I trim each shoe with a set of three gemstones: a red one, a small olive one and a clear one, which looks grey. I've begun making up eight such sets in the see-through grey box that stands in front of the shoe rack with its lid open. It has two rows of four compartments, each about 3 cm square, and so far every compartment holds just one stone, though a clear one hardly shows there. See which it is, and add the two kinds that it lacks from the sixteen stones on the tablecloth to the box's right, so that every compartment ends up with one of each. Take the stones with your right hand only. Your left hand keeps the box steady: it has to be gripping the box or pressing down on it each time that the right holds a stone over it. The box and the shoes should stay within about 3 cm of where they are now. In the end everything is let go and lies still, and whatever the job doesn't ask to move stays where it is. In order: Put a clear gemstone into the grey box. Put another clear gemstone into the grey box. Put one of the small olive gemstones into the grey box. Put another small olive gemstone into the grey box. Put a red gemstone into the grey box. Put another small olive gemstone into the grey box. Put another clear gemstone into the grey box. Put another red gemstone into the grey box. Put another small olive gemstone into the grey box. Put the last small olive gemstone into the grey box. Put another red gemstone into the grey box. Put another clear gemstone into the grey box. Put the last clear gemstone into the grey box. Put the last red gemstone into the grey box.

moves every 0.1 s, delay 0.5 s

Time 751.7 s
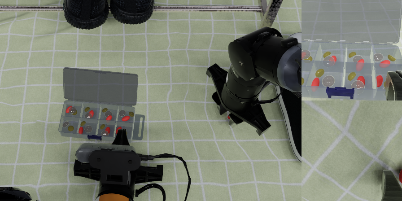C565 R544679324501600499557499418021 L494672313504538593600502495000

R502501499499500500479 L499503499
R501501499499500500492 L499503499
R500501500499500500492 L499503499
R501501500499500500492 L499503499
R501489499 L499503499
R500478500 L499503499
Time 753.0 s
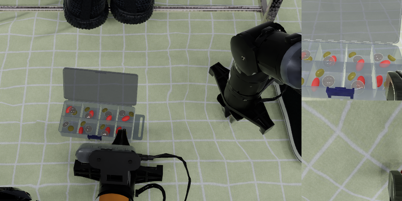C565 R543674322501600497560497420009 L494672313504538593600502495000

R455490500505487500492 L499503499
R455491500505487500492 L499503499
R455491500506487500492 L499503499
R454491499506487501492 L499503499
R454492499506487500492 L499503499
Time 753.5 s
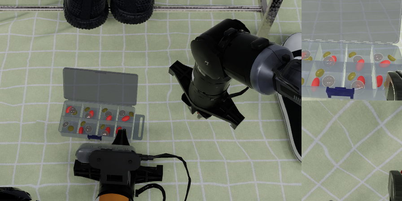C565 R525669322498600503575504434009 L494672313504538593600502495000

R454492499506487500492 L499503499
R454492499506487500492 L499503499
R454493498506487500492 L499503499
R454493497506487500492 L499503499
R455493496506486500492 L499503499
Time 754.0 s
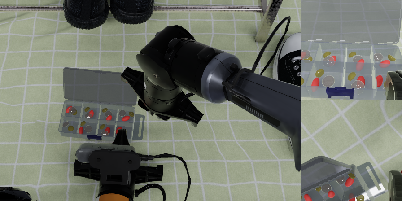C565 R506668321496600509585508448009 L494672313504538593600502495000

R455494495506486499492 L499503499
R458495494505487499492 L499503499
R463495494504488499492 L499503499
R469495495503490499492 L499503499
R480493498503493499492 L499503499
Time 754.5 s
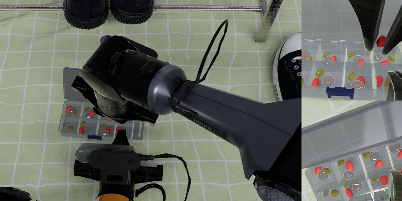C565 R488668320495599514593510464009 L494672313504538593600502495000

R485494497503491499492 L499503499
R486494496503490499492 L499503499
R486494495503489499492 L499503499
R487494495503490499492 L499503499
R490496496503493499492 L499503499
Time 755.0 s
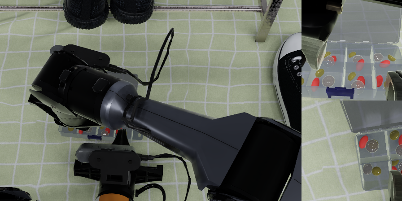C565 R474670317494599516597509477009 L494672313504538593600502495000

R493498499502495500492 L499503499
R495500501502497500492 L499503499
R495500501502498501492 L499503499
R495498501502498501492 L499503499
R495496501502498501492 L499503499
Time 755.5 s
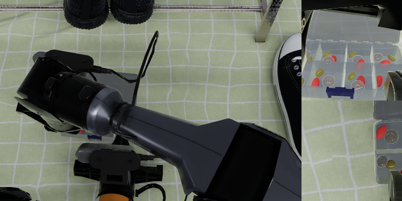C565 R470671316495599516599507487009 L494672313504538593600502495000

R495495501502498502492 L499503499
R495494501503498502492 L499503499
R495493501503498502492 L499503499
R496493500502498501492 L499503499
R497493501 L499503499
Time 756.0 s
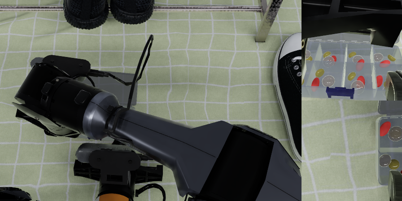C565 R470673316496599515599505488009 L494672313504538593600502495000

R497493500 L499503499
R497494500 L499503499
R498494500 L499503499
R498495501 L499503499
R499497501 L499503499
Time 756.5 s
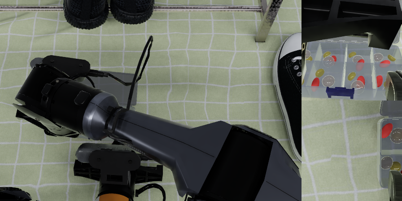C565 R470674316496599516599506489009 L494672313504538593600502495000

L499503499
L499503499
L499503499
R501504500 L499503499
R501507500 L499503499
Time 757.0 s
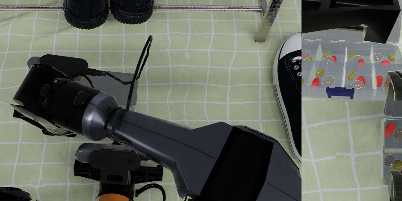C565 R469672316494598517599507490009 L494672313504538593600502495000

R501507500 L499503499
R501507499 L499503499
R501506499500500500514 L499503499
R502506499500500500506 L499503499
R502506499 L499503499
R501504500 L499503499
R500503500 L499503499
L499503499
L499503499
R501490499 L499503499
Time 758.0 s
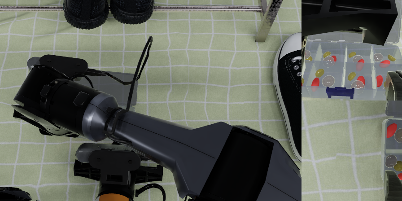C565 R469673316495598517599507490015 L494672313504538593600502495000

R501477499 L499503499
R510462500501501501500 L499490497
R519451502501500502500 L499477495
R522459502501500502525 L496475491
R522475501501500501525 L492476488500500500500
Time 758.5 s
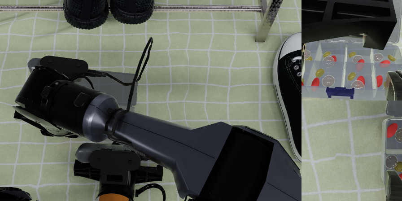C565 R469673316494598517599508490015 L494672313504538593600502495000

R520489501500500500513 L490479488500499500500
R517494500 L490481489
R511494502 L491483491
R509493502 L491484493502499500500
R508494502 L492484494
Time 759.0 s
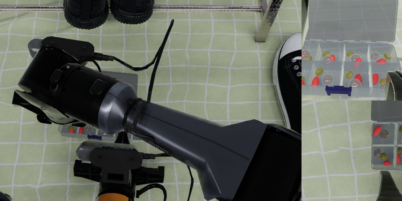C565 R474658316491598520599511490038 L494669310505542591600502493000

R508494502 L492484494501499500500
R508494502 L492485494
R506496502500500501500 L493486495
R503498501 L494488497502499499530
L495489499503499499530
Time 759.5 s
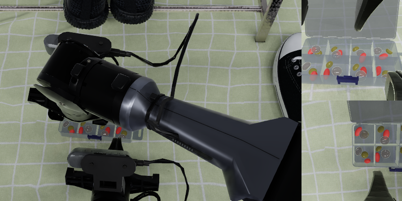C565 R479655316492598520599511490039 L492666307505545589600502494000

L495489500503499499520
L496489501503499500500
L496489501503499500500
L496490501503499500500
L497492501
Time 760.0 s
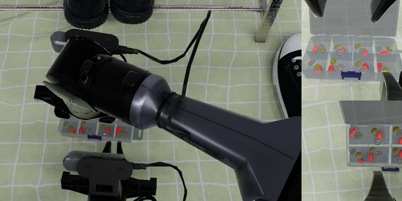C565 R481654316491598520599511490039 L491665305505546589600502494027

L498495501
L499498501
hold
hold
hold
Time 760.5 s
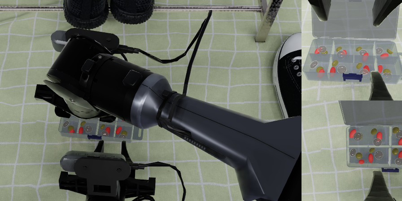C565 R481654316491598520599511490039 L490663305504544589600502494030

hold
hold
hold
hold
hold
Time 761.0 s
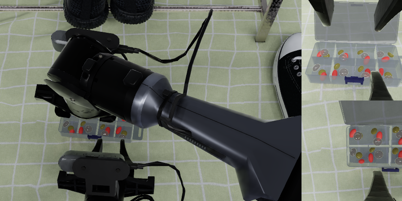C565 R481654316491598520599511490039 L490662305504544590600502495030

hold
hold
hold
hold
hold
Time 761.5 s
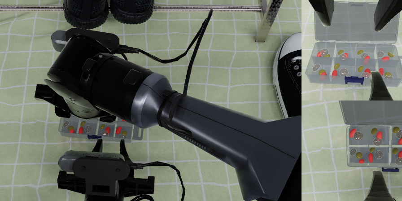C565 R481654316491598520599511490039 L490662305504544590600502495030

done
